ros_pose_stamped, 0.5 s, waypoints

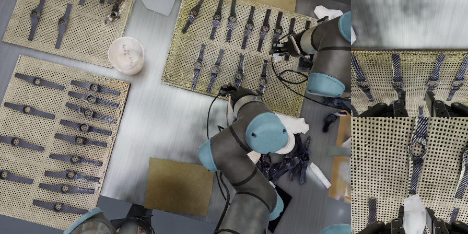R 845 -130 92, 29 3 -96, -9 100 0, 37. L 651 25 131, 57 -2 -82, 4 100 0, 36. Camera 443 226 708, 10 -2 -99, 20 -98 4
right_pose: {position: {x: 0.8453, y: -0.1304, z: 0.0916}, orientation: {x: -0.046, y: 0.988, z: 0.008, w: 0.147}}
right_gripper: {position: 0.0374}
left_pose: {position: {x: 0.6513, y: 0.0254, z: 0.1306}, orientation: {x: 0.021, y: 0.954, z: -0.005, w: 0.299}}
left_gripper: {position: 0.0358}

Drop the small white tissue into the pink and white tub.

right_pose: {position: {x: 0.8453, y: -0.1302, z: 0.0916}, orientation: {x: -0.046, y: 0.988, z: 0.008, w: 0.148}}
right_gripper: {position: 0.0000}
left_pose: {position: {x: 0.5778, y: 0.2528, z: 0.2055}, orientation: {x: 0.021, y: 0.958, z: -0.006, w: 0.286}}
